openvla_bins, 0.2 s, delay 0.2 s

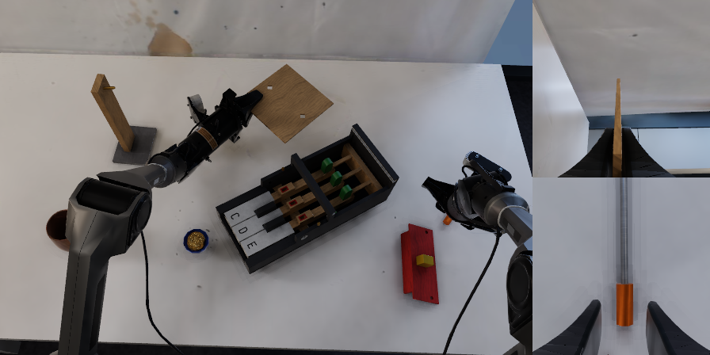R 389 68 896, 22 21 95, 76 57 -30, 30. L -24 -170 932, 70 -64 32, 1 -44 -90, 4. Camera 875, 0 -46 -89

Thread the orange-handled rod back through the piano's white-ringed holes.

128 128 128 128 128 128 78 130 129 128 128 129 129 0
